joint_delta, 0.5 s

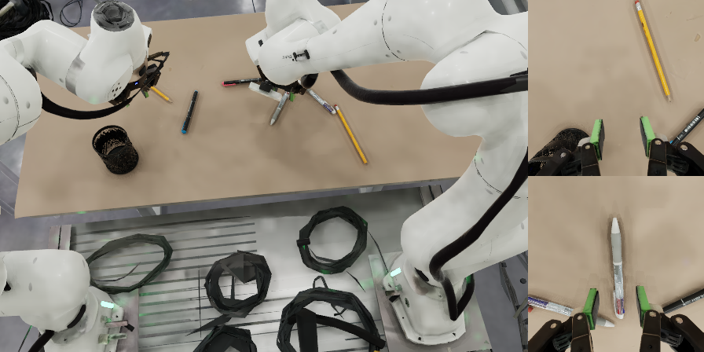R joints 7 9 24 -125 -4 134 -116, 475 -131 43, 0 0 -100, 50 86 0, 40. L joints -3 -11 -22 -141 15 138 -63, 462 235 101, 22 16 -96, 45 -89 -4, 40. Camera -238 -21 1001, 45 -3 -89, -11 -99 -2

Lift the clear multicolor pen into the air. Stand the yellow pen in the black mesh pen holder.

R500500500500500500500499 L520616455568662509259501
